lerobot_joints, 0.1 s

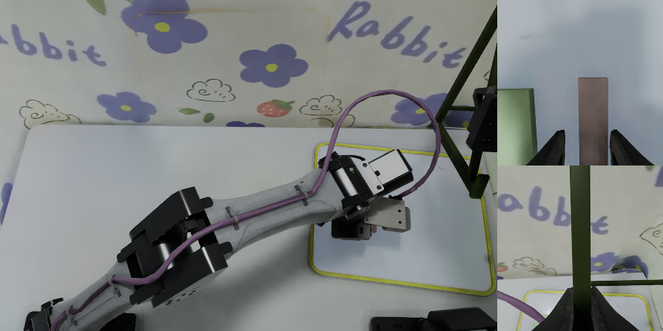R joints 6 58 69 -47 7 5, 305 -297 327, 82 -3 -58, -4 -100 0, 9. L joints -65 143 120 -50 10 30, 209 -201 23, -4 -34 -94, -99 10 1, 31. Camera 53 -2 715, 37 2 -93, 1 -100 -2
{"right_j1.pos": 6.0, "right_j2.pos": 57.8, "right_j3.pos": 69.1, "right_j4.pos": -46.9, "right_j5.pos": 6.8, "right_j6.pos": 5.0, "right_grip.pos": 10, "left_j1.pos": -64.7, "left_j2.pos": 143.4, "left_j3.pos": 120.1, "left_j4.pos": -49.8, "left_j5.pos": 10.4, "left_j6.pos": 29.7, "left_grip.pos": 34}

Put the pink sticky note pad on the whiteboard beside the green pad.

{"right_j1.pos": 6.0, "right_j2.pos": 57.8, "right_j3.pos": 69.1, "right_j4.pos": -46.9, "right_j5.pos": 6.8, "right_j6.pos": 5.0, "right_grip.pos": 0, "left_j1.pos": -64.3, "left_j2.pos": 139.3, "left_j3.pos": 120.0, "left_j4.pos": -53.6, "left_j5.pos": 10.7, "left_j6.pos": 30.1, "left_grip.pos": 35}
